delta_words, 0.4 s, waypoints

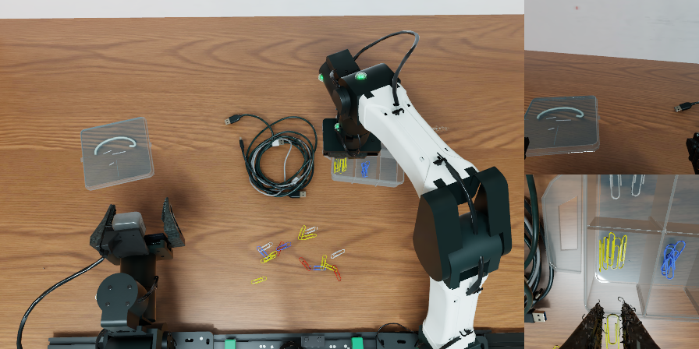R 137 810 331, 1 100 -1, 100 -1 -2, 7. L -238 731 200, -11 13 99, 99 -2 11, 86. Camera 897, -3 94 34, 100 3 0

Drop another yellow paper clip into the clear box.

R right 6 down 33 away 9 tipnear 1 cw 6 close 7 L tipaway 0
